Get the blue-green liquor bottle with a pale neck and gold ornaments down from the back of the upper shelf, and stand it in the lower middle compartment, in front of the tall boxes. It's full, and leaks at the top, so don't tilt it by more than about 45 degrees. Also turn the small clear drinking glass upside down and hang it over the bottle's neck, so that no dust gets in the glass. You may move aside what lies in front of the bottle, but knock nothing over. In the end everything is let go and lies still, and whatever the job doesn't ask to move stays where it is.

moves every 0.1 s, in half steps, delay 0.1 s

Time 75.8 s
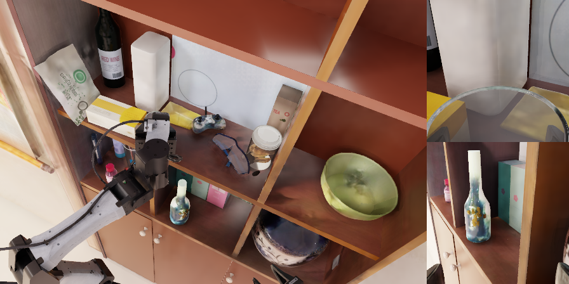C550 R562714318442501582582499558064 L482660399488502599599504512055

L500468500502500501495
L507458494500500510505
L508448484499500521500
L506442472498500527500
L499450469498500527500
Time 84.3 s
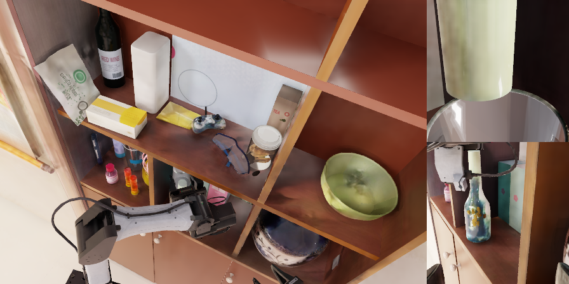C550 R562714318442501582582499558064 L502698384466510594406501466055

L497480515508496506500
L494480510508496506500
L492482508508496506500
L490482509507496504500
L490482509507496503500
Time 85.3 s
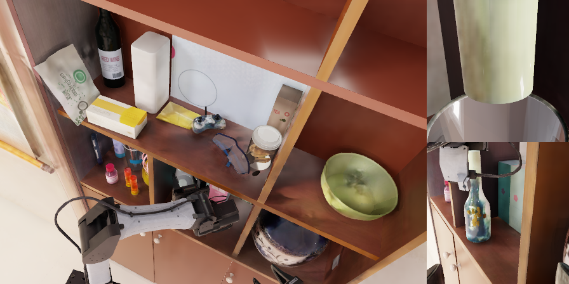C550 R562714318442501582582499558064 L504698385466509594406497466055

L489482507510494498500
L492482508510496498500
L494482510509496496500
L494482510510496498500
L492482508508496500500
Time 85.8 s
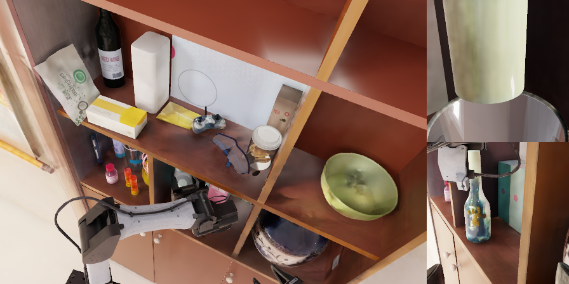C550 R562714318442501582582499558064 L503698385466509594406498466055

L489484507507496503500
L487484507507496504500
L487484507507494503500
L485484506507494503500
L487484507509494502500
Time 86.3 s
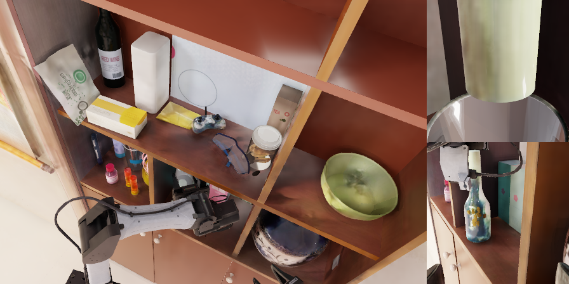C550 R562714318442501582582499558064 L503698385466509594406498466055

L492482508509496496500
L494482510509496496500
L494484510508496498500
L492484508508496500500
L489484507507496503500
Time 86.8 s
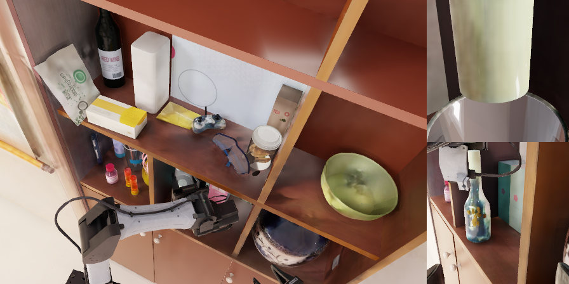C550 R562714318442501582582499558064 L503698385466509594406499466055

L487484507507496503500
L487484507507494503500
L485484506507494503500
L487484507508494500500
L492482508509496496500
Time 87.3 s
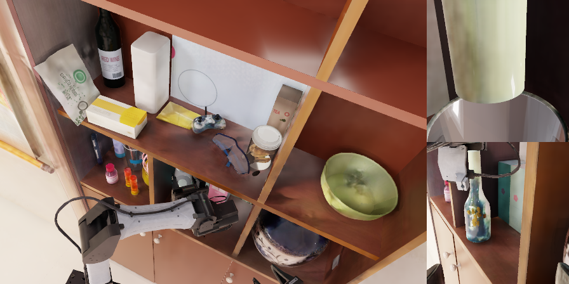C550 R562714318442501582582499558064 L503698385466509593406496466055

L494484510509496496500
L494484510508496500500
L492484508509496502500
L490484509507496503500
L487484507507496503500
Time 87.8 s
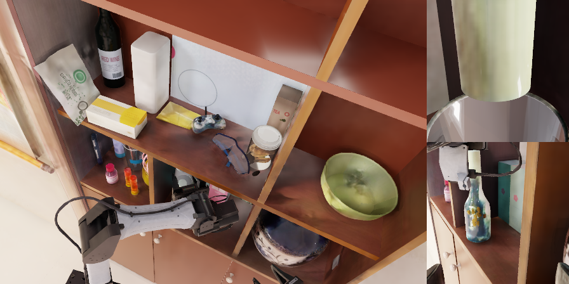C550 R562714318442501582582499558064 L503698385466509594406499466055

L485484508507494504500
L483486506507494504500
L485484506507494503500
L487484505508496500500
L492484508510496498500
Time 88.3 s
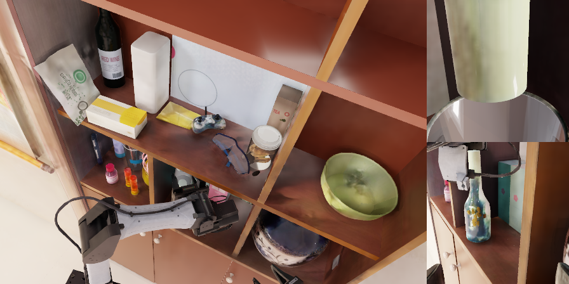C550 R562714318442501582582499558064 L503698385466509593406497466055

L492484508510496498500
L489484507508496500500
L487484507507496503500
L487484505507496503500
L485486506507494504500
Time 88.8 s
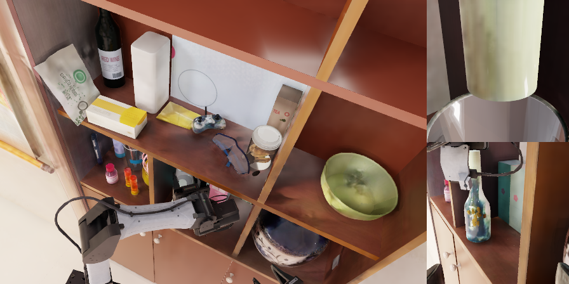C550 R562714318442501582582499558064 L504698385466509594406499466055

L482486504507494503500
L485484506508494500500
L489484507510496498500
L494484510509496496500
L494484510508496498500
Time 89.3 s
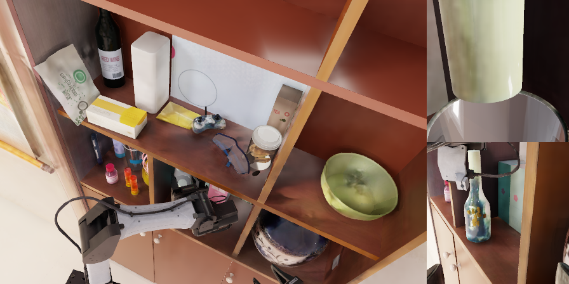C550 R562714318442501582582499558064 L503698385466509593406497466055

L492484508508496500500
L489484507507496503500
L487484507507496503500
L487484505507496503500
L485486506507496503500
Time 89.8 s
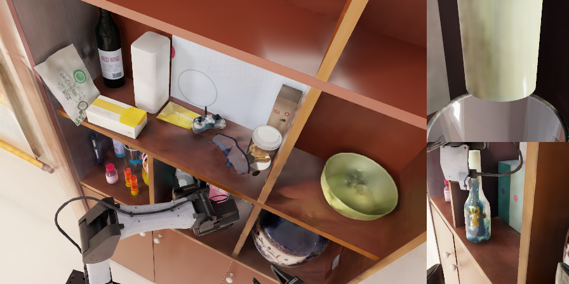C550 R562714318442501582582499558064 L504698385466509594406499466055

L485486506507494503500
L482486504507494503500
L485484506509494502500
L489484507510496498500
L494484508509496496500
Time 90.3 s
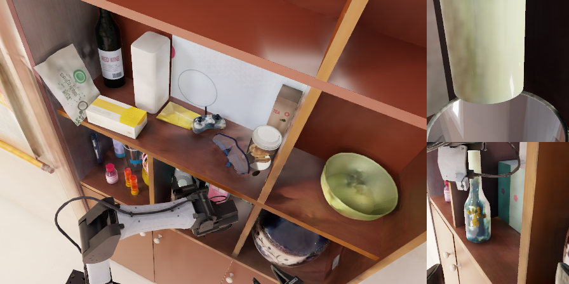C550 R562714318442501582582499558064 L503698385466509593406496466055

L492484508508496498500
L492484508508496500500
L492484508508496500500
L489484507509496502500
L487484507507496503500
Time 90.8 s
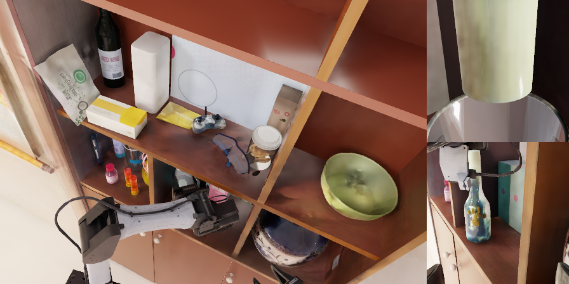C550 R562714318442501582582499558064 L504698385466509594406499466055

L485484506507496503500
L485484506507494504500
L482484504507494504500
L484484504509494502500
L487484507510496498500
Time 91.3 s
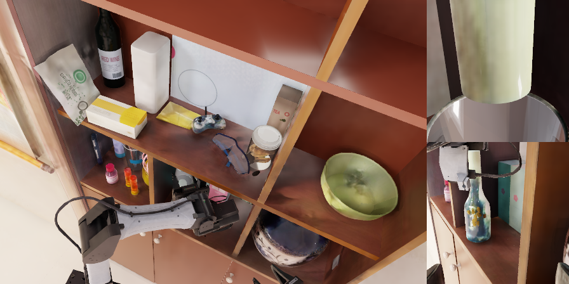C550 R562714318442501582582499558064 L503698385466509594406496466055

L494482508511496495500
L492482508510496498500
L490484509508496500500
L489484507507496503500
L485484506507496504500
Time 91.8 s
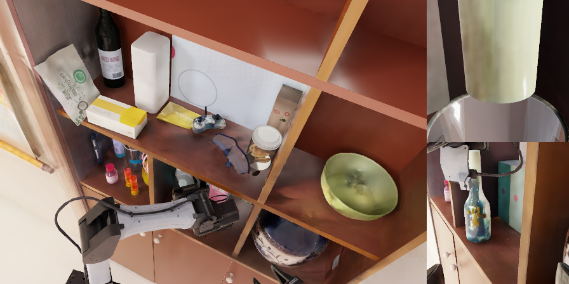C550 R562714318442501582582499558064 L504698385466509594406499466055

L485484506507494504500
L482484504507494503500
L485484506509494502500
L489484507510496498500
L494482508509496496500
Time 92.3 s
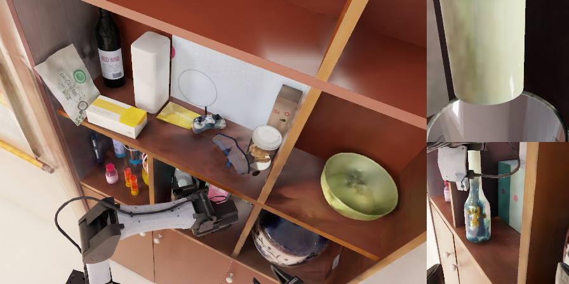C550 R562714318442501582582499558064 L503698385466509593406496466055

L492482508508496498500
L492482508508496500500
L492484508508496500500
L489482507508496500500
L487484507509496502500
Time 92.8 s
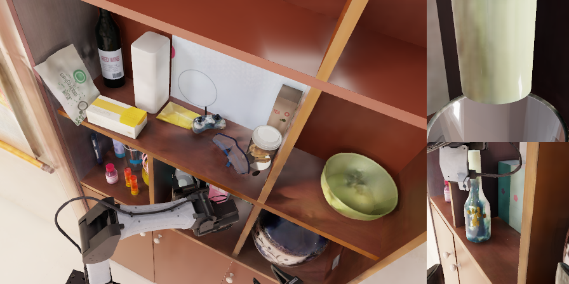C550 R562714318442501582582499558064 L503698385466509594406498466055

L487484505507496503500
L485484506507494504500
L482484504507494504500
L485484506509494502500
L489482507510496498500
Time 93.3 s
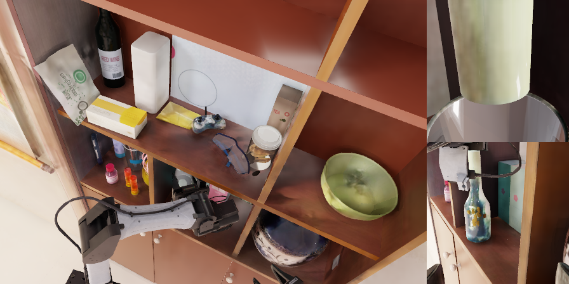C550 R562714318442501582582499558064 L503698385466509594406496466055

L492482508509496496500
L492482508510496498500
L492482508508496500500
L487482507507496503500
L487484505507496503500
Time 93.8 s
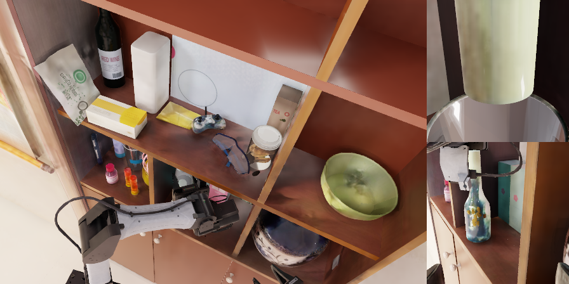C550 R562714318442501582582499558064 L504698385466509594406499466055

L485484506507494503500
L485484506507494503500
L485484506508494500500
L492482508509496496500
L494482510511496495500
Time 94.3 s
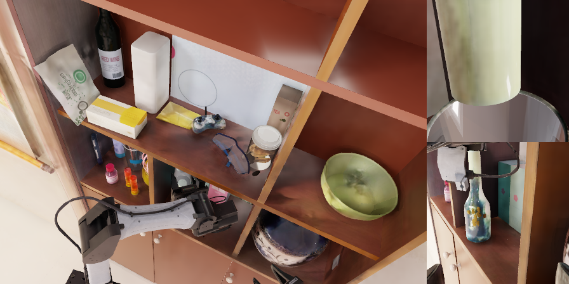C550 R562714318442501582582499558064 L503698385465509593406496466055

L494482510510496498500
L492482508508496500500
L487482507507496503500
L487484505507496503500
L485484506507496503500
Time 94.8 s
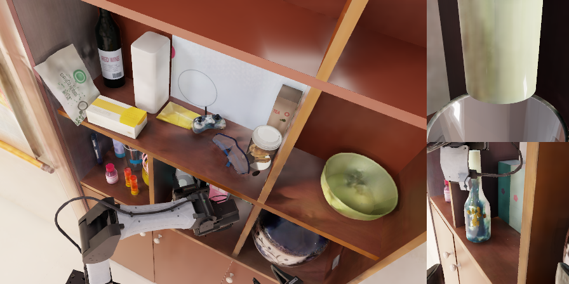C550 R562714318442501582582499558064 L504698385466509594406499466055

L485484506507494503500
L482484504507494503500
L485484506509494502500
L489482507509496496500
L494482508509496496500
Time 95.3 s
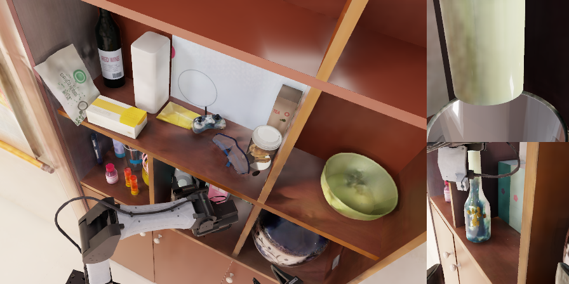C550 R562714318442501582582499558064 L503698385466509593406496466055

L492482508508496498500
L492482508508496498500
L492482508508496500500
L489482507508496500500
L487484507507496503500
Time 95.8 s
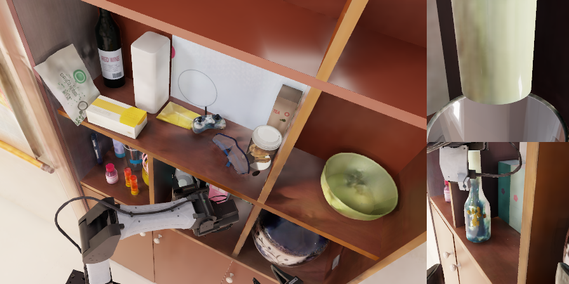C550 R562714318442501582582499558064 L503698385466509594406498466055

L487484505507496503500
L485484506507494503500
L482484504507494503500
L485484506508494500500
L492482508509496496500
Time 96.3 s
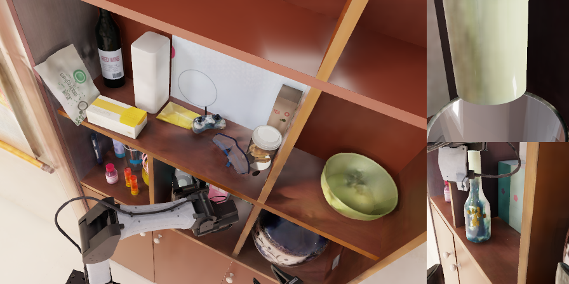C550 R562714318442501582582499558064 L503698385466509593406496466055

L494482510511496495500
L494482510510496498500
L492482508508496500500
L489482507507496503500
L487484505507496503500
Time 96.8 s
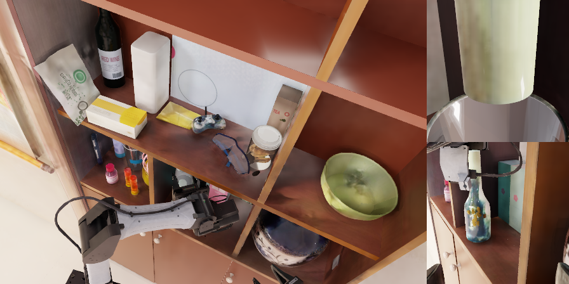C550 R562714318442501582582499558064 L504698385466509594406499466055

L483492508507494503500
L482500510509492502500
L484518510509494502500
L487534507507494503500
L491550506507496503500
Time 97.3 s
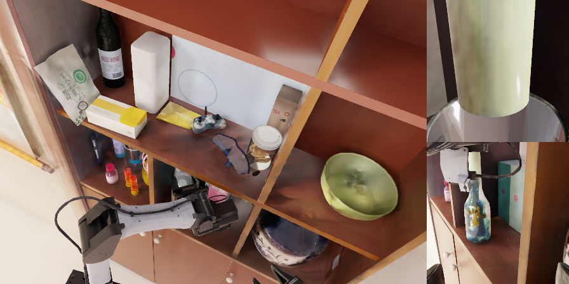C550 R562714318442501582582499558064 L503700386465509593406498465055

L495556505506498501500
L495540505507498503500
L495536503506498507500
L495534503504498509500
L496536501504498509500
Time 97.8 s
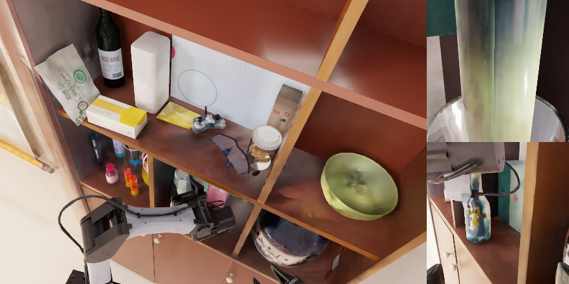C550 R562714318442501582582499558064 L503709386465509593406502465055

L496526501504498509500
L497520503506498507500
L497518503507498503500
L495518503507498503500
L494518501505498505500
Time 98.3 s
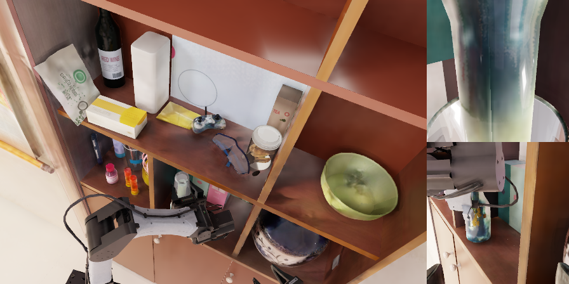C550 R562714318442501582582499558064 L503715386465509593406500465055

L494518501505498505500
L497520503505498505500
L497514503507498503500
L496508501507498503500
L494502501507498503500
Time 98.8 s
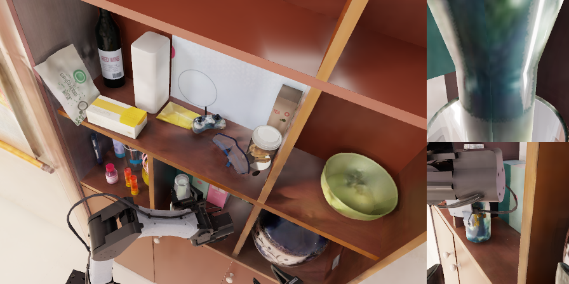C550 R562714318442501582582499558064 L503718386465509593406499465055

L494500501507498503500
L496500501505498505500
L496500501505498505500
L497500503507500504500
L499498502506500501500
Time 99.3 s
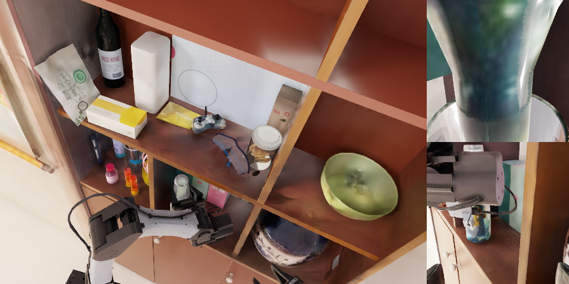C550 R562714318442501582582499558064 L503718386465508593406499465055

L497498503505500505500
L492498500502500508500
L490500500500498508500
L489500498499498506500
L492498500
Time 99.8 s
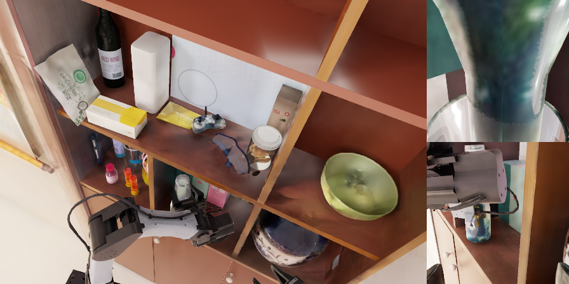C550 R562714318442501582582499558064 L504718386465506593406500465055

L494498499
L496498501
hold
L503498503
L503498505
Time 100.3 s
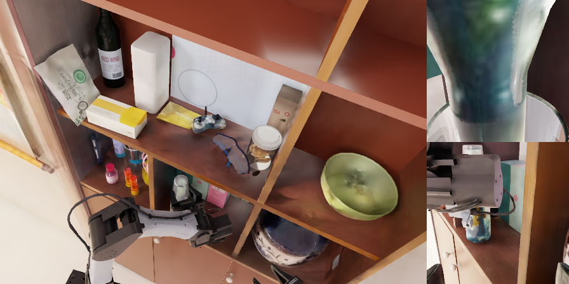C550 R562714318442501582582499558064 L502718385464506593407498465055

L503498503
L503498503
L503498503
L503498503
L503498503
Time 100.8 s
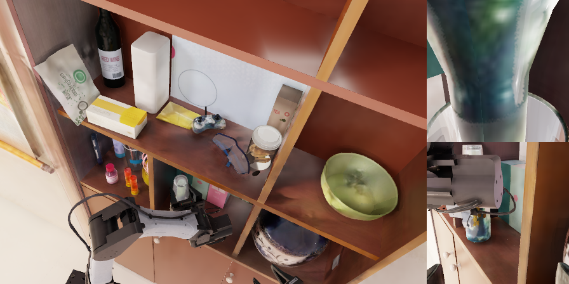C550 R562714318442501582582499558064 L502718385464506593407498464055

L503498503
L503498505
L503498505
L503498503
hold
